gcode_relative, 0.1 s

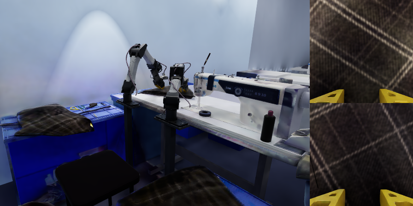R 499 145 44, 45 14 -88, 35 -93 4, 30. L 432 351 47, 44 -8 -89, -9 -100 4, 29. Camera -728 -972 410, 61 74 -28, 77 -63 1

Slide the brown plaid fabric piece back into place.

T1 G91 G1 X0.0 Y0.0 Z0.0 A0.0 B0.0 C0.0 S29.7
T2 G91 G1 X0.0 Y0.0 Z0.0 A0.0 B0.0 C0.0 S29.5
